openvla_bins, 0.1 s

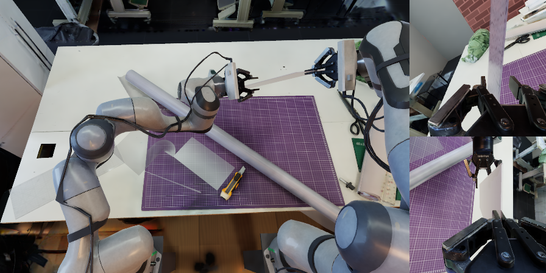R 362 -224 803, -54 -7 84, -12 -98 -16, 4. L 219 -225 995, 91 -16 37, 13 99 10, 44. Camera 1056, 0 -45 -89

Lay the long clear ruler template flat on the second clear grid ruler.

128 128 128 128 128 128 0 128 128 128 128 128 128 127
